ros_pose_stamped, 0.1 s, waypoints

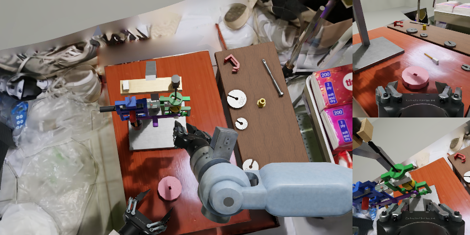R 426 -50 262, 66 18 -73, -19 -90 -39, 28. L 287 27 32, 60 -63 -50, -72 -70 1, 79. Camera 108 6 1352, 30 -4 -95, -13 -99 0
right_pose: {position: {x: 0.4261, y: -0.0495, z: 0.2619}, orientation: {x: -0.915, y: 0.162, z: -0.335, w: 0.156}}
right_gripper: {position: 0.0277}
left_pose: {position: {x: 0.2865, y: 0.0265, z: 0.0319}, orientation: {x: 0.798, y: -0.336, z: 0.459, w: 0.199}}
left_gripper: {position: 0.0794}

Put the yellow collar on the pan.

right_pose: {position: {x: 0.4220, y: -0.0634, z: 0.2492}, orientation: {x: -0.915, y: 0.172, z: -0.340, w: 0.136}}
right_gripper: {position: 0.0285}
left_pose: {position: {x: 0.2867, y: 0.0275, z: 0.0331}, orientation: {x: 0.796, y: -0.339, z: 0.460, w: 0.199}}
left_gripper: {position: 0.0798}
